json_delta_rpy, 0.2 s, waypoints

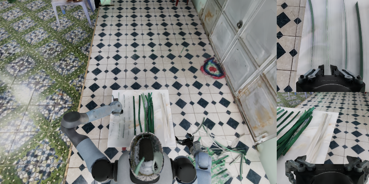R 293 -333 126, 77 21 -60, 25 -97 -2, 103. L 532 191 34, 25 1 -97, 6 -100 0, 17. Camera -99 38 1385, 54 -2 -84, -3 -100 1

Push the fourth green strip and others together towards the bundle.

{"left": {"position": {"x": 5.8, "y": 24.8, "z": 10.0}, "rotation": {"roll": -2.6, "pitch": 2.4, "yaw": -0.6}}}
